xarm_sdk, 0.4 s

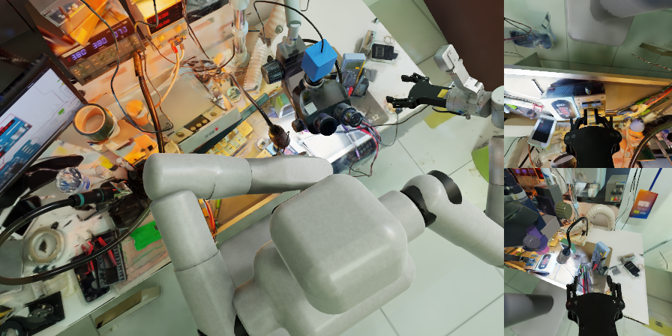R 252 -440 232, 74 31 -60, 36 -93 -3, 70. L 270 -71 73, 33 5 -94, -14 99 0, 18. Camera 75 125 1131, 21 -13 -97, -52 -85 0
right.set_servo_cartesian([251.7, -440.2, 231.9, -176.8, -53.4, 18.4])
right.set_gripper_position(850)
left.set_servo_cartesian([269.8, -71.4, 72.7, -179.9, 19.7, -171.7])
left.set_gripper_position(214)

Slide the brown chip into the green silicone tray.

left.set_servo_cartesian([270.7, -71.2, 69.4, -179.9, 19.8, -171.5])
left.set_gripper_position(153)
